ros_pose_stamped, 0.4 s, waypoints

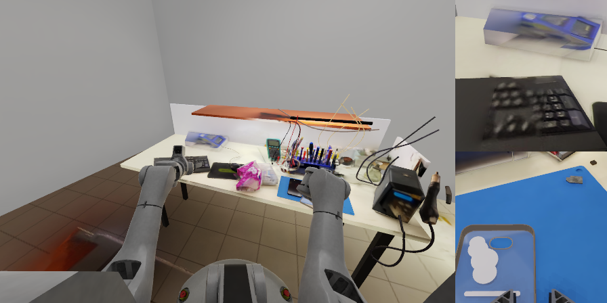R 340 -399 30, 51 -49 -71, -69 -72 0, 23. L 508 233 129, 89 2 -45, 1 -100 -1, 119. Base. Camera -243 26 587, 89 0 -46, -1 -100 -1
right_pose: {position: {x: 0.3399, y: -0.3995, z: 0.0295}, orientation: {x: 0.858, y: -0.343, z: 0.356, w: 0.142}}
right_gripper: {position: 0.0233}
left_pose: {position: {x: 0.5082, y: 0.2327, z: 0.1286}, orientation: {x: -0.851, y: -0.003, z: -0.526, w: 0.009}}
left_gripper: {position: 0.1189}
base: {forward: 0.0000, left: 0.0000, turn_left: 0.000}

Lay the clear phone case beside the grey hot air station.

right_pose: {position: {x: 0.3391, y: -0.4007, z: 0.0224}, orientation: {x: 0.855, y: -0.346, z: 0.359, w: 0.144}}
right_gripper: {position: 0.0000}
left_pose: {position: {x: 0.5083, y: 0.2327, z: 0.1281}, orientation: {x: -0.851, y: -0.003, z: -0.525, w: 0.009}}
base: {forward: -0.0006, left: -0.0002, turn_left: -0.001}
